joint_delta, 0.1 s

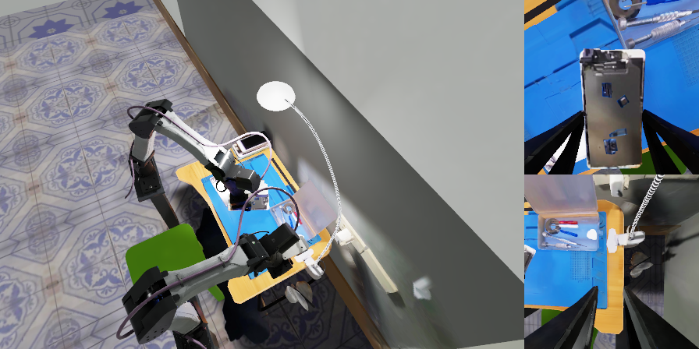R joints 9 80 56 -41 -1 6, 319 -255 140, 41 8 -91, 7 -100 -6, 31. L joints -47 115 80 -39 -8 -25, 312 13 61, 28 -10 -95, -36 -93 -1, 70. Camera 144 -506 1074, 22 50 -84, 91 -41 0

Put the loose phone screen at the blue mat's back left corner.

R500500500500500500501 L557465484529559684495
